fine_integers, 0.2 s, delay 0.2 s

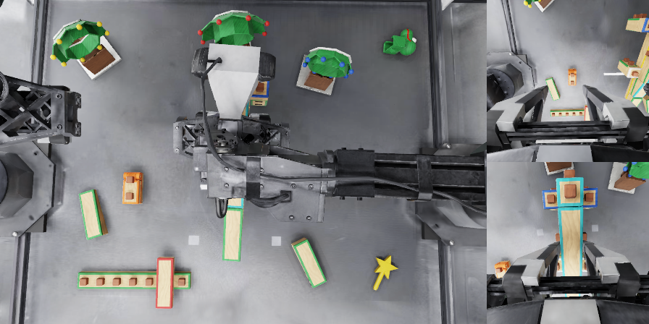R 100 -4 185, 39 -4 -92, -4 -100 3, 31. L 80 233 292, 12 0 -99, 0 -100 0, 52. Camera -7 -11 712, 9 -1 -100, 2 -100 1
10018,-423,18479,30399,-503,6237,3128,8040,23278,29160,-31351,-70,-1933,5184

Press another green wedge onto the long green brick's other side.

6700,-5381,22192,30717,-1282,5714,0,8041,23276,29165,-31363,-72,-1942,5222
